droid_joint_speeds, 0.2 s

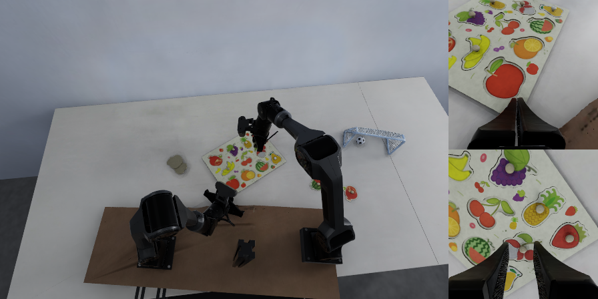R joints 22 125 -94 9 62 -65, 399 -104 63, -5 10 -99, 99 -14 -7, 26. L joints -67 105 -23 -50 -39 12, 191 14 16, 61 -41 -68, -55 -83 0, 0. Camera -98 40 976, 46 -1 -89, -3 -100 -1

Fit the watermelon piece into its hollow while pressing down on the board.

[-0.13, -0.23, 0.40, -0.12, 0.02, 0.46, 0.74, 0.00, 0.00, 0.00, 0.00, 0.00, 0.00, 1.00]
